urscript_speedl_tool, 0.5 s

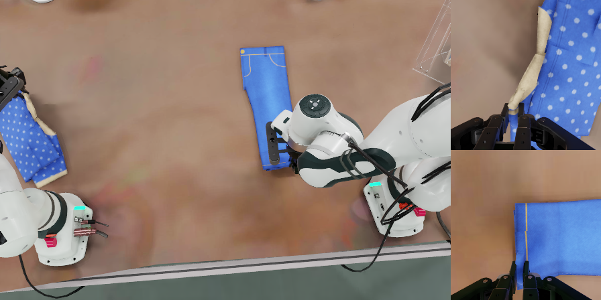R 204 1129 274, 1 99 -13, -7 13 99, 12. L -673 1104 504, 10 99 12, -65 15 -74, 11. Camera 1202, -1 96 27, 100 1 0

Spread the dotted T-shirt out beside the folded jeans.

speedl(in_tool([0.000, 0.000, 0.001, 0.00, 0.00, 0.00]), a=5) # right
rq_move(255) # right
speedl(in_tool([0.050, -0.060, -0.121, -0.18, -0.12, -0.12]), a=5) # left
rq_move(255) # left
